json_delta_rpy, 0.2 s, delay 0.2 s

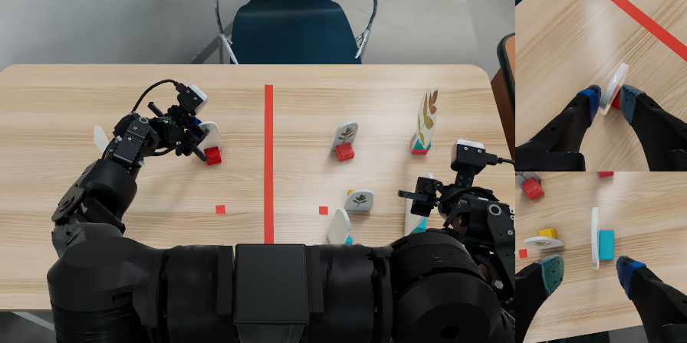R 239 -301 189, 58 -9 -81, -20 -98 -3, 45. L 436 123 98, 53 -48 -70, -72 -69 -7, 18. Camera -105 11 940, 46 0 -89, -1 -100 0

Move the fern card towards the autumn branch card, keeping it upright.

{"right": {"position": {"x": -0.6, "y": -0.3, "z": -0.4}, "rotation": {"roll": 0.0, "pitch": 0.2, "yaw": -0.2}, "grip": 0.50}, "left": {"position": {"x": -0.6, "y": -1.8, "z": -0.2}, "rotation": {"roll": -0.3, "pitch": 0.0, "yaw": -0.1}, "grip": 0.00}}
